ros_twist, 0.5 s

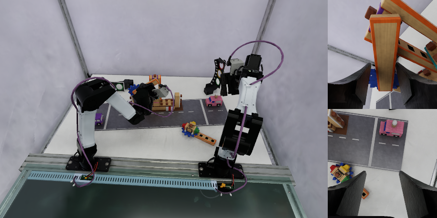R 290 -340 237, 75 21 -63, 26 -97 -1, 61. L 382 75 181, 100 -2 8, 6 -51 -86, 46. Camera -459 -83 819, 72 5 -69, 6 -100 -1

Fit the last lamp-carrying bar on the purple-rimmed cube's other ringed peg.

right_twist: {linear: {x: -0.032, y: 0.083, z: -0.106}, angular: {x: -0.19, y: 0.45, z: 0.36}}
right_gripper: {position: 0.053}
left_twist: {linear: {x: -0.081, y: -0.034, z: 0.010}, angular: {x: 0.00, y: 0.02, z: 0.00}}
left_gripper: {position: 0.048}
